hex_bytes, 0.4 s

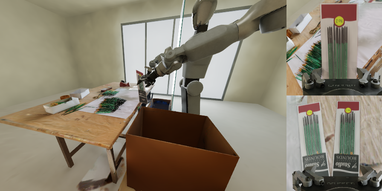R 30 275 1338, -33 94 5, 36 7 93, 95. L -15 157 670, -62 61 49, 77 39 50, 77. Camera 362, 0 34 94, 100 0 0

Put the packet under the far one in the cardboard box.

8609178646FA82B84912839880B71654A4EBC465C2
